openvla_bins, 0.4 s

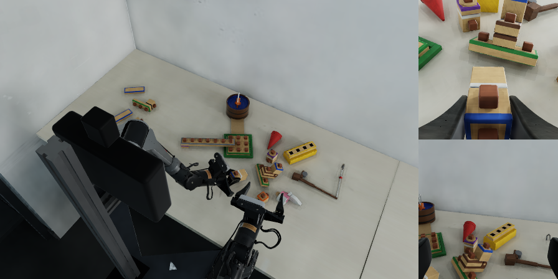R 172 163 1072, 42 -69 59, 91 30 -30, 98. L 96 139 1313, 78 2 62, 42 72 -55, 31. Camera 1176, -1 -61 -79

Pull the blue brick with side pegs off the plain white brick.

128 128 128 128 128 128 255 128 129 129 128 128 128 0
